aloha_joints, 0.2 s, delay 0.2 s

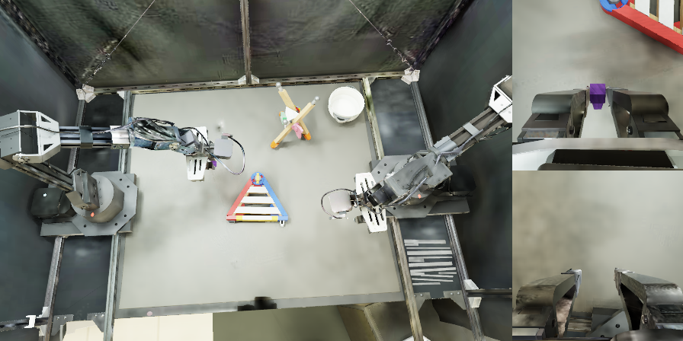R joints 29 -29 51 -6 60 28, -94 -275 126, -2 17 -99, 100 9 0, 33. L joints 14 -5 37 -2 39 23, 86 122 97, 4 -34 -94, -99 8 -7, 15. Camera -283 1 1022, 34 -1 -94, -5 -100 -1
[0.236, -0.095, 0.652, -0.039, 0.683, 0.404, 0.23, 0.513, -0.502, 0.882, -0.105, 1.051, 0.486, 0.51]

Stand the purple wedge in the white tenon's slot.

[0.142, -0.003, 0.603, -0.149, 0.472, 0.438, 0.00, 0.513, -0.502, 0.882, -0.105, 1.051, 0.486, 0.52]
